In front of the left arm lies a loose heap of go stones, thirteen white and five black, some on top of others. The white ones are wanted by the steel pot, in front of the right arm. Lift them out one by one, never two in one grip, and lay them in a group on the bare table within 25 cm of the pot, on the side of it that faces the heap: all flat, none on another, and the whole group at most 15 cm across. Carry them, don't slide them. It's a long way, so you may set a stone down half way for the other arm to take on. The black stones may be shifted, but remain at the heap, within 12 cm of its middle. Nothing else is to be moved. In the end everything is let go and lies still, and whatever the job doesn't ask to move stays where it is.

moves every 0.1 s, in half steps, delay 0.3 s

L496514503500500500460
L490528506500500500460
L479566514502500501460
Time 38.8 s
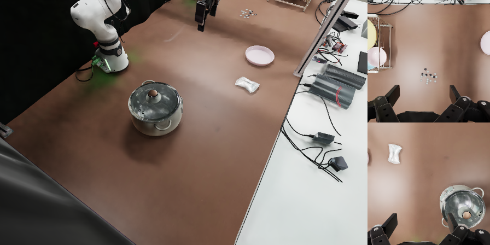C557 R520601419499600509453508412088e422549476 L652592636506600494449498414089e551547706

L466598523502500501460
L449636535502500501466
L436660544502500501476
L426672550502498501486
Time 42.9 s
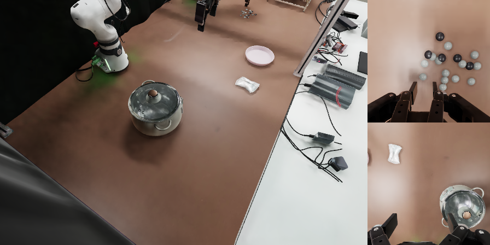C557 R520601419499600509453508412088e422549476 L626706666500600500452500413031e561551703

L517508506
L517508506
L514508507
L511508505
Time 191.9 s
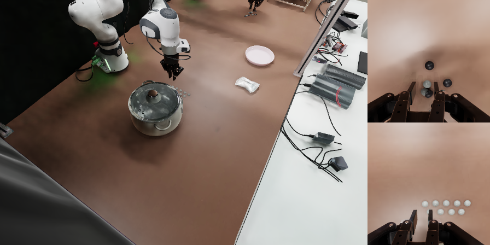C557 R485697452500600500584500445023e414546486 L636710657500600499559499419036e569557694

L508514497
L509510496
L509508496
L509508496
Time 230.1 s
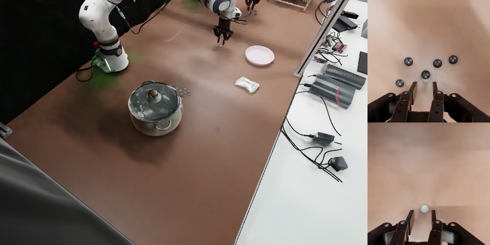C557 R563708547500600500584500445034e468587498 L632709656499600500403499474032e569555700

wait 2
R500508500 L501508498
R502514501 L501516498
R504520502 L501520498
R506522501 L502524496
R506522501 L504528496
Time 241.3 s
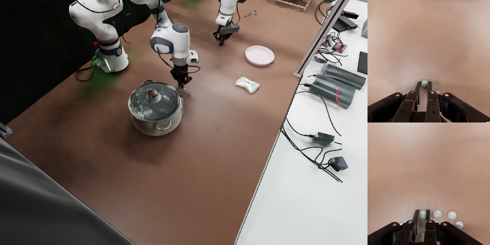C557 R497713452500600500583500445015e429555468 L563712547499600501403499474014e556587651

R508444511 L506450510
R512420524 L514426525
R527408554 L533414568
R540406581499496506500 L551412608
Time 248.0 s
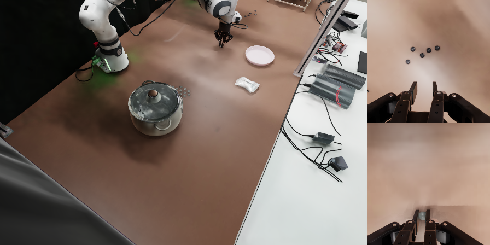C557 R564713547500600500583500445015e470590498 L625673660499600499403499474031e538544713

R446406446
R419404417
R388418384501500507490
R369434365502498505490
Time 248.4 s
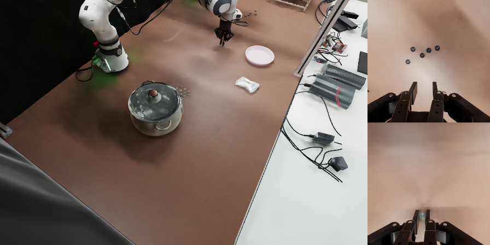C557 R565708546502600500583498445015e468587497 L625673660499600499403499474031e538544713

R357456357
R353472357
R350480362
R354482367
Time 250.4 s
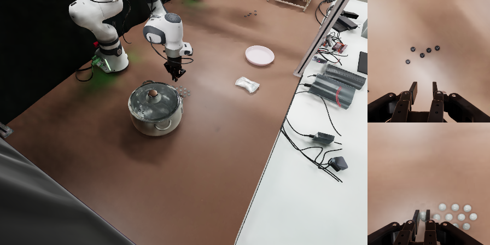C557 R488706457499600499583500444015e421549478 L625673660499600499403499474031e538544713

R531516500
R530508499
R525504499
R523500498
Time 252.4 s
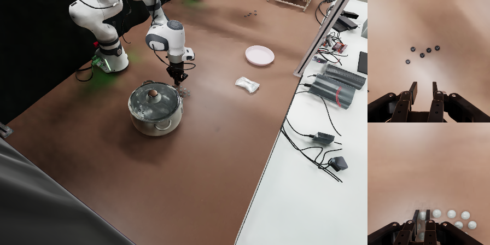C557 R491712456500600500584500445015e427553471 L625673660499600499403499474031e538544713

hold
R500502500
R500508500
R500510500
R500512500
R502510501500500500514
R503510504503500499509
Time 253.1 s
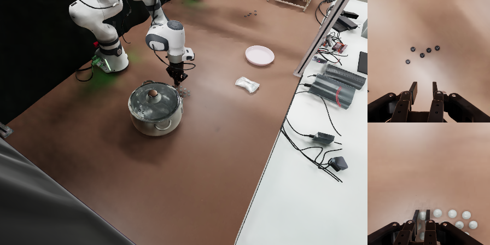C557 R491712455500600500584500445015e427553471 L625673660499600499403499474031e538544713

R503500504503500499509
R504492502
R504478502
R504462502
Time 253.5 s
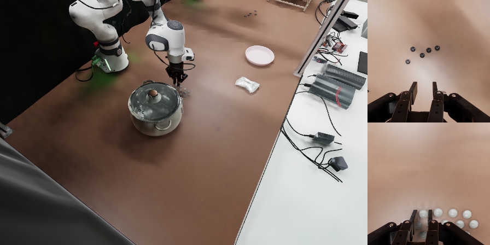C557 R490712455499600500584500445023e427553471 L625673660499600499403499474031e538544713

R507418495
R508378488
R515344474
R520324465
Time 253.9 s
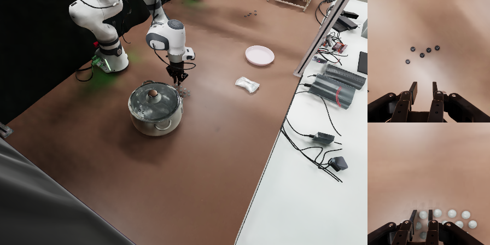C557 R491710456499600501583501444023e425552473 L625673660499600499403499474031e538544713

R523336462
R523358462
R518402473
R513438479
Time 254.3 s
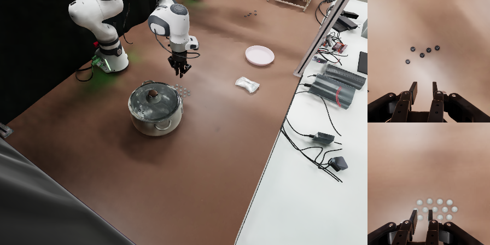C557 R496687452499600501583501444023e414546487 L625673660499600499403499474031e538544713

R506472487
R502490492
R500498496
hold
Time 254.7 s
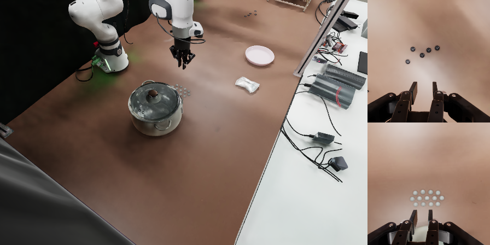C557 R499673448499600498583500444023e408544494 L625673660499600499403499474031e538544713

hold
hold
hold
hold
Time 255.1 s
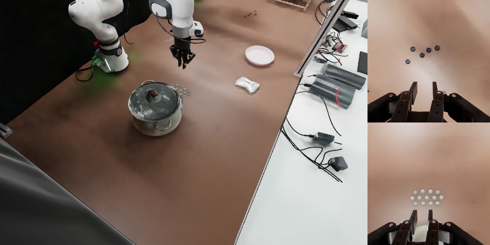C557 R498673448499600500583500445023e408544494 L625673660499600499403499474031e538544713

R504502502
R503502504
R503502504
hold
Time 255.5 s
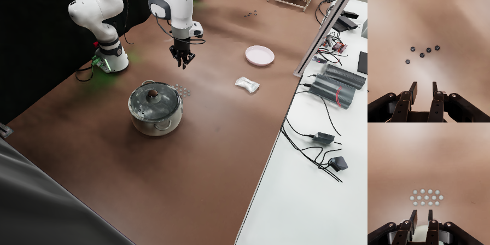C557 R498673447500600501584501445023e408544494 L625673660499600499403499474031e538544713

hold
hold
hold
hold
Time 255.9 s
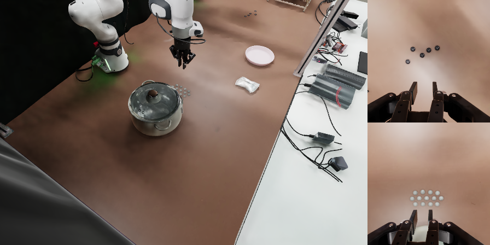C557 R498673448500600501584501446023e408544494 L625673660499600499403499474031e538544713

hold
hold
hold
hold
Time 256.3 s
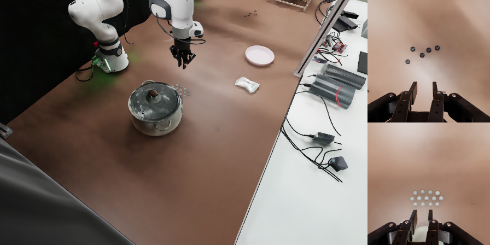C557 R499673448500600501584501445023e409544494 L625673660499600499403499474031e538544713

hold
hold
hold
hold
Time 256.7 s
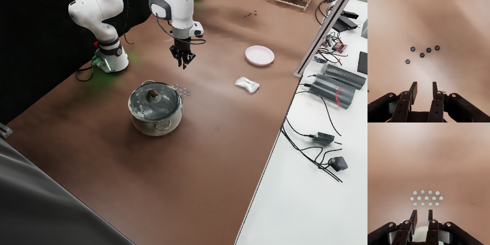C557 R499673448500600501584501445023e409544494 L625673660499600499403499474031e538544713

hold
hold
hold
hold
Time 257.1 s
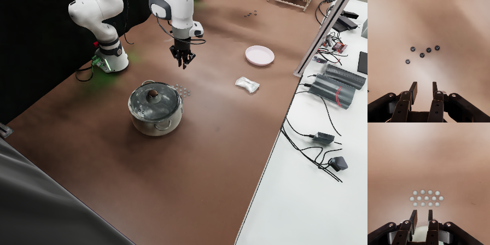C557 R499673448500600501584501446023e409544494 L625673660499600499403499474031e538544713

done
